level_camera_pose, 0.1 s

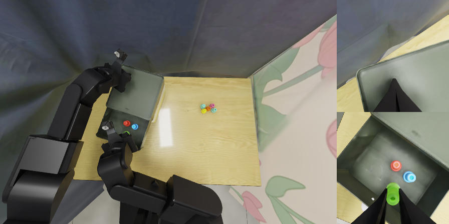R -182 528 -21, -16 88 45, 95 1 32, 18. L -173 526 229, 35 81 47, 80 1 -60, 0. Base. Camera 752, -1 99 14, 100 1 0
R454632245484588545595501532018 L457631307535581547580501440000 B500500500

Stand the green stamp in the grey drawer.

R455638245488592536595499533005 L454637305533583545581500441000
